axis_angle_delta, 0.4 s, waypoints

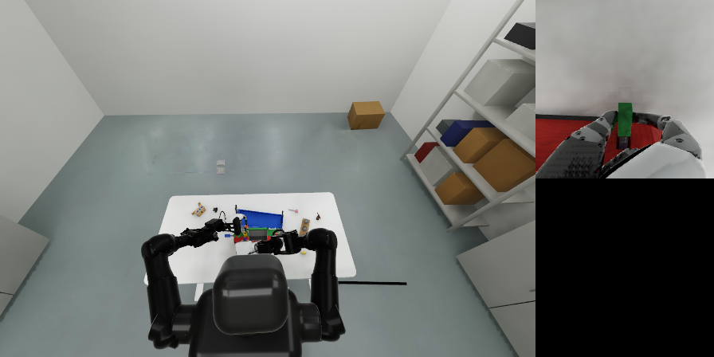R 320 45 43, 18 3 -98, -8 100 1, 13, tips -1 129 191, -1 165 211, -15 121 160, -37 126 155, -59 132 151. L 461 44 88, -12 -61 -78, 98 -21 2, 14, tips 6 110 200, 7 160 212, 18 115 159, 40 119 155, 62 123 151. Camera -51 -45 1141, 63 -3 -77, -3 -100 2

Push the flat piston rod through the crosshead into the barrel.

right position: 0.5 0.0 0.0; rotation: 0.20 -0.43 -0.88 0.5; gripper: 0.0; index: 0.0 -0.1 0.0
left position: -0.7 0.1 0.0; rotation: 0.41 0.53 -0.74 0.5; gripper: 0.0; thumb: 0.0 0.0 0.0; index: 0.0 0.0 0.0
